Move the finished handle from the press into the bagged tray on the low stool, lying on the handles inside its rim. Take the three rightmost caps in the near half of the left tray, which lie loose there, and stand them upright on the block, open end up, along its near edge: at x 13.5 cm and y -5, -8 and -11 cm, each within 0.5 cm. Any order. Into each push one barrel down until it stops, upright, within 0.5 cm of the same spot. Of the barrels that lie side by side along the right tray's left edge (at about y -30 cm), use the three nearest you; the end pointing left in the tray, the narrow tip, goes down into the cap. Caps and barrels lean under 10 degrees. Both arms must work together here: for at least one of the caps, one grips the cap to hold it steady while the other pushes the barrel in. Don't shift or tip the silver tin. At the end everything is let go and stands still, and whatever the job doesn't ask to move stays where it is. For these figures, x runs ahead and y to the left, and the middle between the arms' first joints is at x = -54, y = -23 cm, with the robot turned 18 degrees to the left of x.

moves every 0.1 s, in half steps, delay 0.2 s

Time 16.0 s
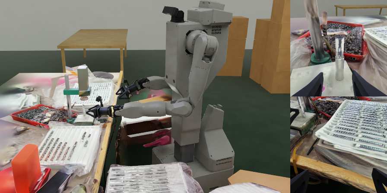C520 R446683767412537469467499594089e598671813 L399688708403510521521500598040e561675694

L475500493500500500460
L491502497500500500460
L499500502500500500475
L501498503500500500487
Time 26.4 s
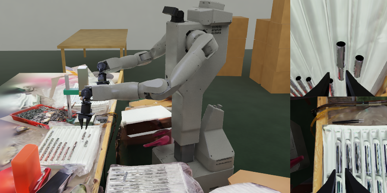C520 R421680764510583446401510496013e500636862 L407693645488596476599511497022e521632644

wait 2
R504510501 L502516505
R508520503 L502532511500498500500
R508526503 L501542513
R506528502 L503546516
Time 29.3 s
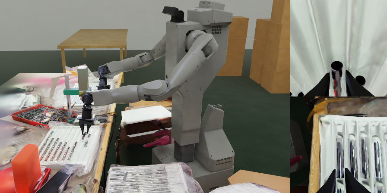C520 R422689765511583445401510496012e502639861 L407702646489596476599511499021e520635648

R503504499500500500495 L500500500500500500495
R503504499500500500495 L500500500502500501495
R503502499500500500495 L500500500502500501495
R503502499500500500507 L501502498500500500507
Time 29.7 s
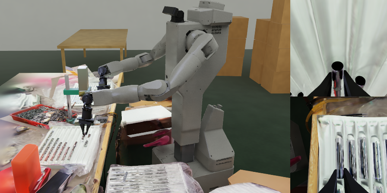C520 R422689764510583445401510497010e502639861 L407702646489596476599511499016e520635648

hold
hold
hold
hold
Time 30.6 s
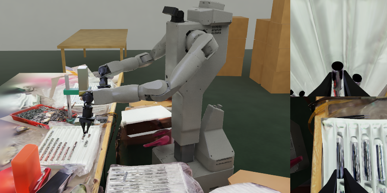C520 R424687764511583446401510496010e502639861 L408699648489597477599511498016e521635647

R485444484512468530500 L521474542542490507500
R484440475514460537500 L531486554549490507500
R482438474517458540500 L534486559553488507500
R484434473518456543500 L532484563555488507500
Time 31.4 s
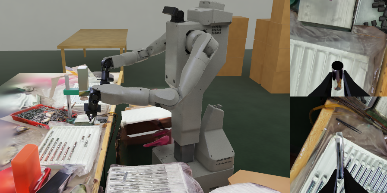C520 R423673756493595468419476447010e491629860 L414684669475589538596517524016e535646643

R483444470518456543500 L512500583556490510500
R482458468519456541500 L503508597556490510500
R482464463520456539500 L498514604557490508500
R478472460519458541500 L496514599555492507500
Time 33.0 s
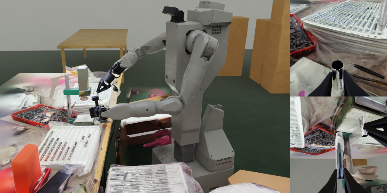C520 R415662729435569467541495409010e481625851 L410688710453525585587497549016e543665676

R490488503 L494492500
R490488503 L494490500
R490490503 L496490500
R495494502 L496492500
R497496501
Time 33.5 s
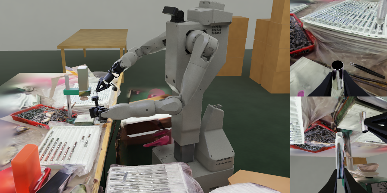C520 R414661729434568468541496409010e481625851 L409688710453525585587497549016e542665676

hold
hold
hold
hold
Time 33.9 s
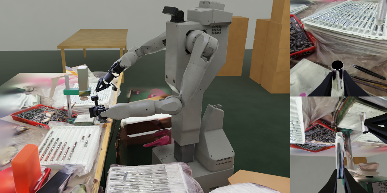C520 R414661729434568468541496409010e480625851 L409688710453525585587498549016e542665676

R494504483 L501504503
R489508466 L502506505
R485514441 L504510508
R485514424 L504514508
R488516429 L504516506
R490514439 L503518503
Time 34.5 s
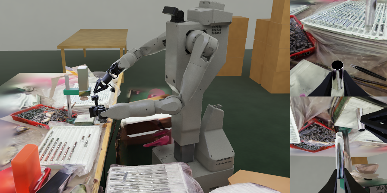C520 R411662723434568469540496408010e478627845 L409688711453525585587498549016e542665676

R493516461 L504514501
R493520478 L504512501
R497524490 L502510501
R498526493 L502508501
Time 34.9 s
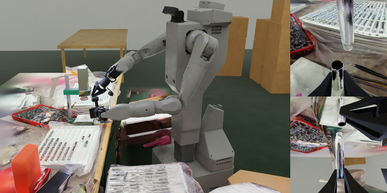C520 R409665712434568468540496409010e475631835 L409690711453525585587498549016e542665677

R501518496 L502506501
R504510495 L502504501
R505506498 L502504501
R505506498 L502504501
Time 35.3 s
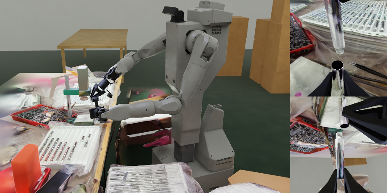C520 R407667712433568468540497408010e475632833 L409690711453525585587498549016e542665677

R505506498 L501504503
R503506497 L501504503
R503506499
R503502499
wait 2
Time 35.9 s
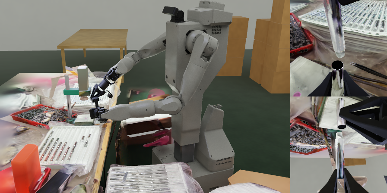C520 R408668712434568468540496409010e475632833 L409691711453525585587498549016e542665677

hold
R501510498
R501520496
R504526495
R506528496
R503518497
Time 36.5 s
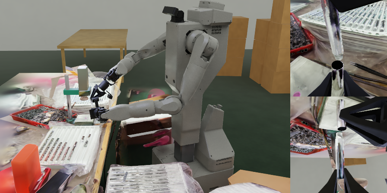C520 R408670711433567468540496408010e475633833 L409691711453525585587498549016e542665677

R500510500
R498506499
R500506500
R502506501
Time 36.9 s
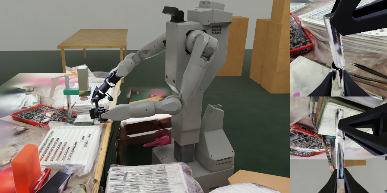C520 R408673711434568468540496409010e476634833 L409691711453525585587498549016e542665677

R502506501
R503508499
R501508498
R501508498
R498508499
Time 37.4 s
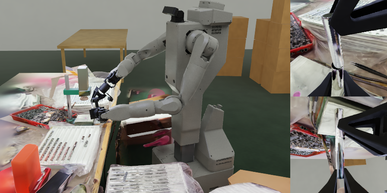C520 R408673711433567468540496409010e476634832 L409691711453525585587498549016e542665677

R497506501
hold
R502502501498500506500
R503502503496500511500
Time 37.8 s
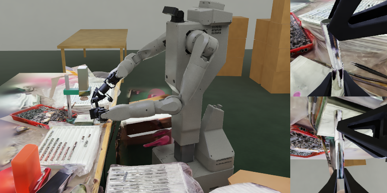C520 R408674711433567468540496409010e476634832 L409691711453525585587498549016e542665677

R507502505494500515500
R509502503493498514500
R508502503493500512500
R506500502495500507500
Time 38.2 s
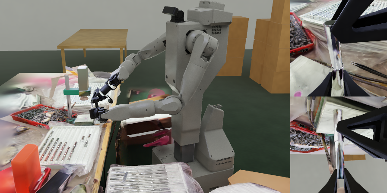C520 R408675710428561466541497409010e478635833 L409691711453525584587498549016e542665677

R504500501
hold
hold
hold
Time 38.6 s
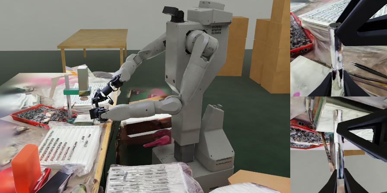C520 R409675711426557464541496409010e479636835 L409691711453525585587498549016e542665677

R502502501
R500504500
R500510500
R502516501
R503524499501500496500
R502530501505500493500
R499528502507500486500
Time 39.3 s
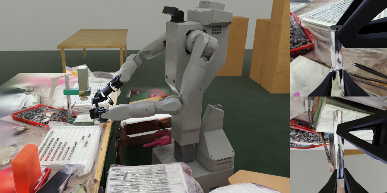C520 R409676711426556464541496409010e479636835 L409691711453525585587498549016e542665677

R500526500509500480500
R498518499510500478500
R496512499509502480500
R496506499507502486500
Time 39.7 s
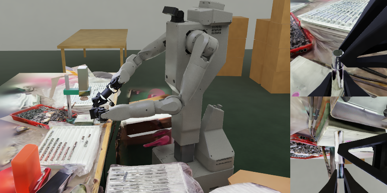C520 R410683712433566467541497409009e479637833 L409691712454525585588498548016e542665677

R496506499506500489500
R498504499502500494500
hold
hold
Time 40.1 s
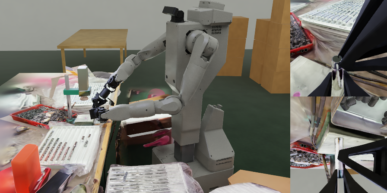C520 R410685712439574470541497409009e477636831 L409691712453525585587498549016e542665677

hold
hold
R498498499500500500514
R498498499500500500506
hold
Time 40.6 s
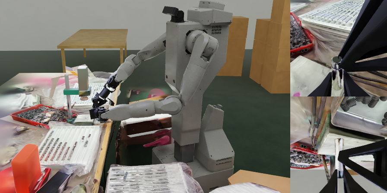C520 R410685712439574470541497409011e477636831 L409691712453525585587498549016e542665677

hold
hold
hold
hold
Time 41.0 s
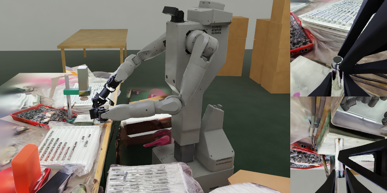C520 R410685711439574470541497409015e477636831 L409691711453525585587498549016e542665677

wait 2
R497488501
R496476500
R511462510501502498500 L500500500500500500514
R529454515 L500500500500500500513
R545444540493512489500 L500500500500500500508
R547438564490524481500
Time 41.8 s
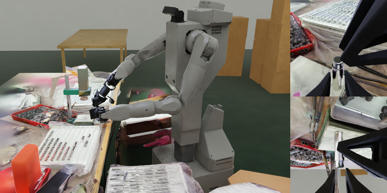C520 R411680712440574471540496408015e477635832 L409691711453525585587498549024e542665677

R535442583484540469500 L513498477
R531460588481550459500 L525494456
R517484581479556454500 L529494432492500497500
R505502572479556454500 L528496412482500496500
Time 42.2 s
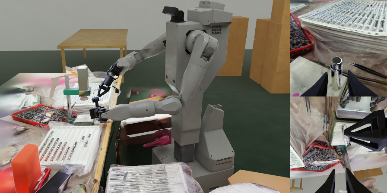C520 R419666723448582475517481403015e479633840 L410690711454525585588498548028e543665676

R500510568479556454500e525514524 L522488389462506493500
R499512568479558454500e527512525 L517476368447510489500
R502514565479558452500 L507460347433510490500
R500512568479556452500 L501448336431510492500
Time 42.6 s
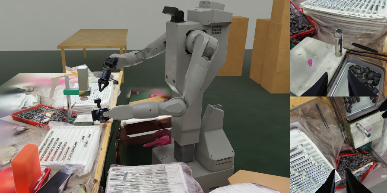C520 R419663737468592477469467411015e483633846 L417691695459542581589501545028e546663664

R499514568479556454500 L501462351425512489495
R498518570479558454500 L499476370422512486495
R503538563480558450500 L495490398422514486500
R504554559480556450500e538512531 L488494417424514487500
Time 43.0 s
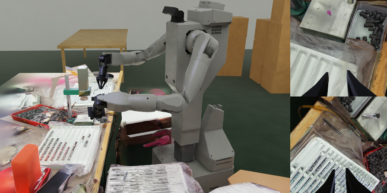C520 R418663749489594468427471438015e488634851 L418686665471580552594513533024e542651643

R504566553479554452500e542518526 L487496425424514487500
R502568552481554454500 L487496425426512486500
R501562543486544463500 L485498437440510489500
R505558532490532471500 L486500446451508493500e466458494
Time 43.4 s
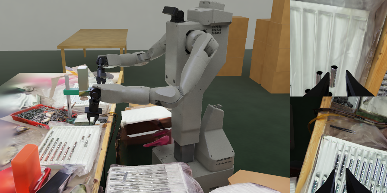C520 R418670759506588453403494476015e494637856 L418688650485599504598514513023e534639636

R511554510494516483500 L488514464474504497500e477474498
R508550503498506493500 L485524471490500498500
R504532501 L490518481
R504514501 L498506495
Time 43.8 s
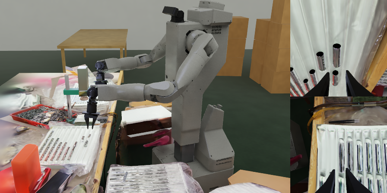C520 R418680765511583446401510496015e500641857 L417691640490597476599511505023e529633635

R502504501
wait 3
R500508500499498502500 L496514505500504500500
R500514500 L494530511500508500500
R500520500500496500500 L495542513500506500500
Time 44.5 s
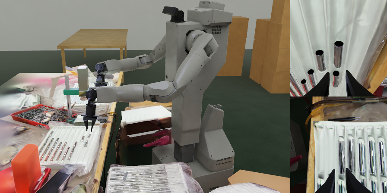C520 R418683765511583446401510496015e501643856 L416693638491596475599511505023e528633636

R500522500 L500546513500504500500
R500518500 L505538510
R500510500 L505530504
R502506501 L502516501
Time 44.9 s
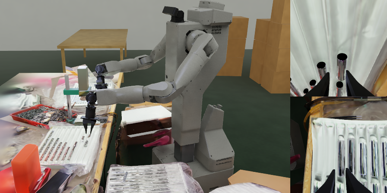C520 R418686765512583446401510494015e501643856 L414699640489596476599512502023e528635638

R499506502 L502510501
R499504502 L502506501
L502506501
L502506501
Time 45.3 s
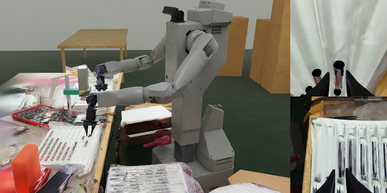C520 R418686765512583445401510494015e501644855 L415701640489596476599512502023e528636639

L501506503
L501504503
hold
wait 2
R500508500 L500502496
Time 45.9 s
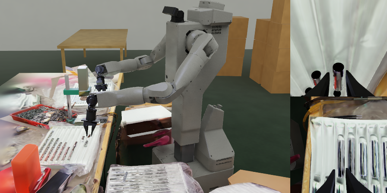C520 R418687765512583446401510494015e501644855 L415702640489596476599512501023e528636639

R502514501 L499502491
R502516501 L500502494
R502516501
R502512501
R502508501
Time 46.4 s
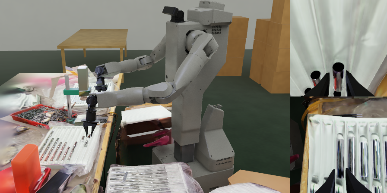C520 R417688765512583446401510494015e501644855 L415702639489596476599512501023e528636639

R502508501501502498495 L501498498500500500495
R502508501501502498495 L501500498500500500495
R502506501500500500495 L501500498500500500495
R502506501500500500495 L500500500500500500495
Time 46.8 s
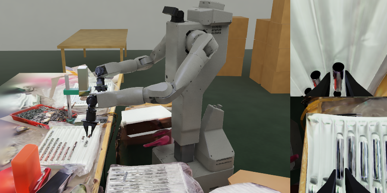C520 R417689765511583445401509494012e501644855 L415702639489596476599512501019e528636639

R502508501501502498495 L500500500500500500495
R502506501503502499495 L500500500500500500495
R502506501502500501507 L500500500500500500507
R502506501
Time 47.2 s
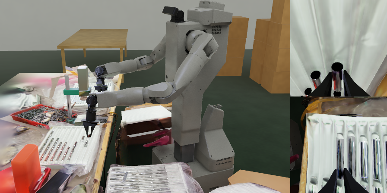C520 R417689765512583445401510494010e501644855 L415702639489596476599512501016e528636639

R502504501
R502504501
R502504501
R502504501
hold
R502504501
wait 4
R502504501
hold
hold
R500484500500500500505 L500480500500500500505
R500466500 L500458500
R501452496502494505500 L500452511510498502500
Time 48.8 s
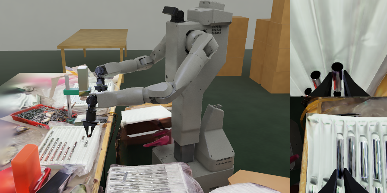C520 R417689765511583446401509494010e501644855 L415702639489596476599512501016e528636639

R501442492503486510500 L496450516519496505500
R499440487508476520500 L501462532533492508500
R497438480512468530500 L509474546541490509500
R500434472515460535500 L517488559550490508500
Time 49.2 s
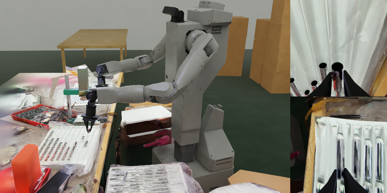C520 R419686764511586450401506489010e500642856 L414694643487598486599514504016e529635637

R498432470516456538500 L519492564553490507500
R497430469517454540500 L518490566555488507500
R497428469517454540500 L514484567554488509500
R498428470517456540500 L513486569556490510500
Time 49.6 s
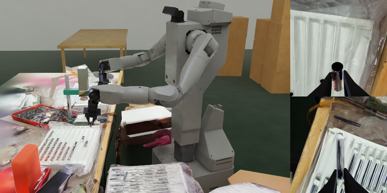C520 R420678759501593463409485461010e495637857 L416688656480596520597517517016e535640637

R500430472519456541500 L514490573556490510500
R498436470520454539500 L510500583557490508500
R496440464518454539500 L505504589557490508500
R490450458518456539500 L500512598557492508500
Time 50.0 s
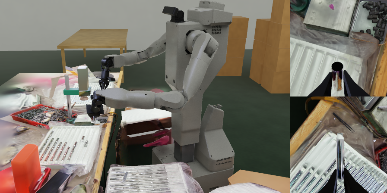C520 R421669753484595474434470431010e490632856 L417683667469579553593515532016e542649641

R490460452518456539500 L499518600557492508500
R487468444517456540500 L497520595552490509500
R486474439517456540500 L497518590550492508500
R483476441518456539500 L493514576540494506500
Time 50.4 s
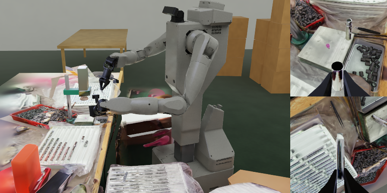C520 R420665746465591480468469410010e486630853 L416683684459550576590507543016e546659653

R483476441518456539500 L490512562533494504500
R481472442518458539500 L480506548518498502500
R483474443520458539500 L469504538508498501500
R483474449517462536500 L471502526
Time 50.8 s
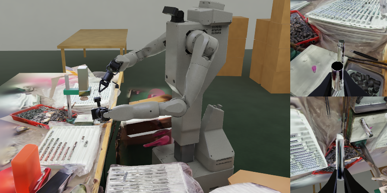C520 R417664734447582478507479403010e482630848 L415686698454527584588498548016e547665665

R482476455514468531500 L476498519
R483476470509478522500 L486502514
R484478479506484517500 L490508511
R488480491503494510500 L495506507
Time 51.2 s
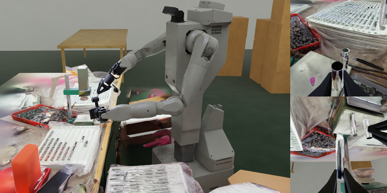C520 R416663724436571471537495407010e480630845 L410687703453525585587498549016e544664670

R489480500 L496500505
R491482501 L496496500
R490482503 L496496500
R490482503 L497494501
